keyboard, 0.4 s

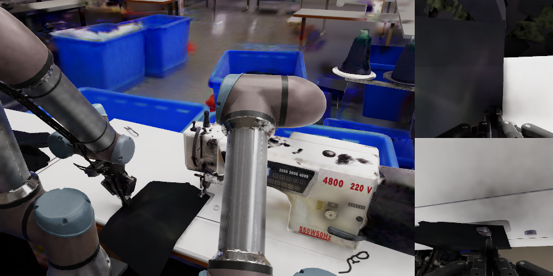R -4 666 944, -57 45 -69, 77 0 -64, 9. L -256 690 877, 26 96 -13, -87 29 40, 9. Camera 713, 0 47 88, 100 0 0

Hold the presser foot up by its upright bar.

R> z18 L> x9
